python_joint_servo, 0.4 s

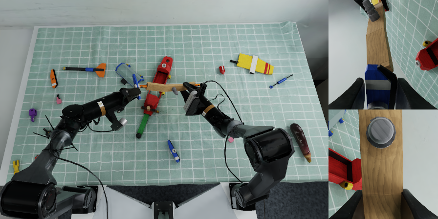R joints 18 106 -35 -21 -59 -53, 401 -89 135, 79 59 -17, 41 -31 86, 30. L joints -6 82 -45 87 -44 42, 342 95 215, 54 -76 -37, 3 46 -89, 26. Camera 6 0 928, 36 -1 -93, -2 -100 0
right.servo_j([0.321, 1.855, -0.615, -0.367, -1.035, -0.922])
right.gripper.move(0.030)
left.servo_j([-0.112, 1.437, -0.791, 1.519, -0.775, 0.726])
left.gripper.move(0.026)

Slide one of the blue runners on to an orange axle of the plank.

right.servo_j([0.321, 1.855, -0.615, -0.367, -1.035, -0.917])
right.gripper.move(0.017)
left.servo_j([-0.129, 1.457, -0.799, 1.501, -0.764, 0.741])
left.gripper.move(0.022)
